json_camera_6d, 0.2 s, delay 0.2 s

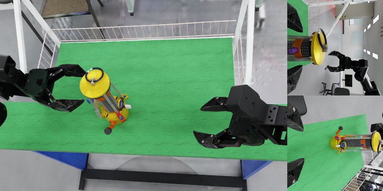R 138 65 698, -59 3 80, 38 -87 31, 60. L -148 -18 759, 99 7 -12, -11 92 -38, 72. Camera 874, -16 -39 -91
{"right": {"position": [0.138, 0.065, 0.698], "rotation": [-0.710, -0.486, -0.510, 0.377, -0.874, 0.308], "gripper": 0.060}, "left": {"position": [-0.148, -0.018, 0.759], "rotation": [-0.081, -0.389, -0.918, -0.113, 0.919, -0.379], "gripper": 0.072}}

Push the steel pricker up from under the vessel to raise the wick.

{"right": {"position": [0.138, 0.065, 0.698], "rotation": [-0.709, -0.487, -0.510, 0.378, -0.873, 0.308], "gripper": 0.060}, "left": {"position": [-0.199, -0.016, 0.765], "rotation": [-0.034, -0.389, -0.921, -0.070, 0.920, -0.386], "gripper": 0.073}}
